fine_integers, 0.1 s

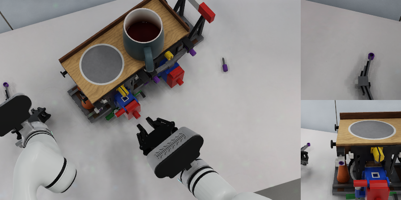R 361 -39 87, 75 29 -60, 37 -93 1, 19. L 474 219 24, 57 23 -79, 38 -93 0, 27. Camera 166 10 922, 28 -9 -96, -29 -96 0
36057,-3867,8658,-26230,-5115,-13255,1901,47419,21860,2443,-28064,-5520,-9572,2735

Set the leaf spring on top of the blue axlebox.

35775,-3552,9094,-25635,-5723,-13416,1822,47413,21846,2354,-28068,-5502,-9574,0
